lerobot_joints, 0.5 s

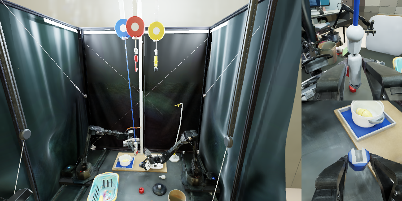R joints 2 3 47 52 -31 -35, 63 -24 123, 36 81 -47, 92 -40 2, 36. L joints 34 15 10 -88 92 113, 36 20 292, -87 -49 -3, -49 87 4, 21. Camera -999 -168 1026, 96 6 -28, 6 -100 1
{"right_j1.pos": 2.0, "right_j2.pos": 3.0, "right_j3.pos": 47.0, "right_j4.pos": 51.9, "right_j5.pos": -30.8, "right_j6.pos": -34.8, "right_grip.pos": 59, "left_j1.pos": 33.5, "left_j2.pos": 15.0, "left_j3.pos": 9.9, "left_j4.pos": -87.9, "left_j5.pos": 92.5, "left_j6.pos": 113.2, "left_grip.pos": 35}

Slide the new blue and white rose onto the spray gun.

{"right_j1.pos": 3.5, "right_j2.pos": 1.7, "right_j3.pos": 38.1, "right_j4.pos": 72.7, "right_j5.pos": -30.9, "right_j6.pos": -54.1, "right_grip.pos": 0, "left_j1.pos": 39.0, "left_j2.pos": 24.7, "left_j3.pos": 3.7, "left_j4.pos": -80.5, "left_j5.pos": 105.4, "left_j6.pos": 117.7, "left_grip.pos": 0}
